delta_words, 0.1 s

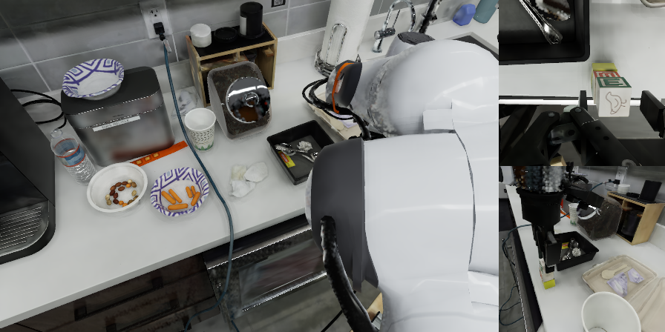R 309 670 530, 1 100 -1, 92 -1 40, 57. Camera 759, 0 80 60, 100 0 0

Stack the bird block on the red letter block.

R left 1 up 8 tipaway 0 open 1
